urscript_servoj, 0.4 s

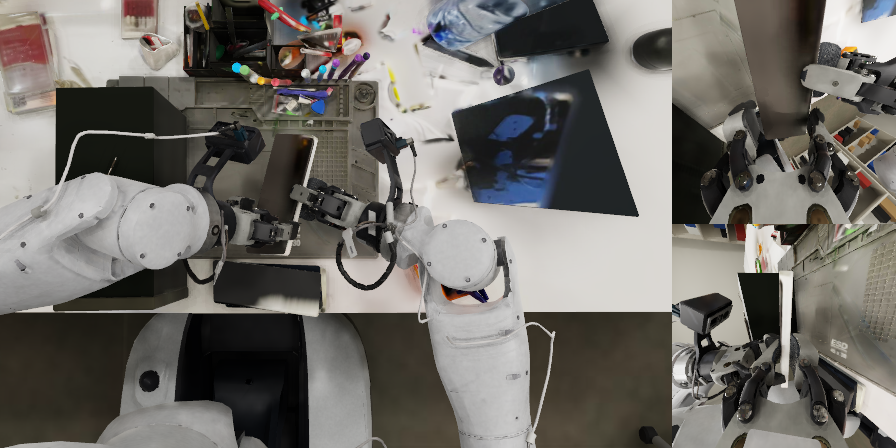R joints -94 -54 89 -106 9 11 60, 361 -157 140, 36 82 -44, -11 -43 -90, 12. L joints 40 -81 -24 -95 17 53 -63, 318 -118 135, 3 -46 -89, -22 -87 44, 65. Camera 288 -202 861, 4 -1 -100, 1 -100 1
servoj([-1.6321, -0.9412, 1.5471, -1.8425, 0.1592, 0.1941, 1.0523]) # right
rq_move(229) # right
servoj([0.6981, -1.4095, -0.4117, -1.6608, 0.3048, 0.9243, -1.1072]) # left
rq_move(118) # left

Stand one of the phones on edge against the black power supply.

servoj([-1.6265, -0.9448, 1.5437, -1.8399, 0.1594, 0.1961, 1.0521]) # right
rq_move(255) # right
servoj([0.6831, -1.3999, -0.4141, -1.6783, 0.3114, 0.9388, -1.1329]) # left
rq_move(64) # left
